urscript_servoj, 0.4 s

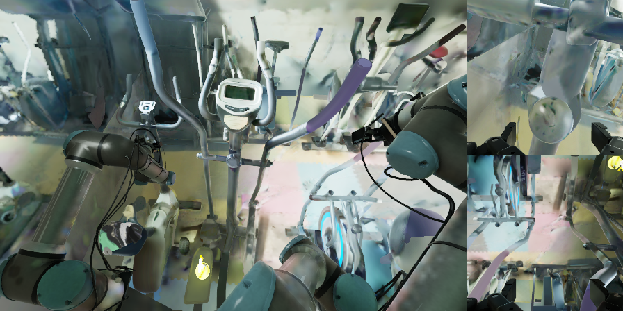R joints 45 -126 110 -95 -71 -42, 373 -449 1435, 47 -1 -88, -1 100 -1, 87. L joints 82 -17 86 -213 -73 160, 833 488 867, 80 18 -57, 30 -95 12, 88. Camera -96 -59 1912, 64 2 -77, 4 -100 2
servoj([0.7863, -2.2016, 1.9123, -1.6498, -1.2422, -0.7304]) # right
rq_move(1) # right
servoj([1.4385, -0.2972, 1.5038, -3.7096, -1.2788, 2.7910]) # left
rq_move(0) # left

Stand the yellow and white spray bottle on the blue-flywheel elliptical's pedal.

servoj([1.3620, -0.3987, 1.9311, -4.0563, -1.4581, 2.6455]) # left
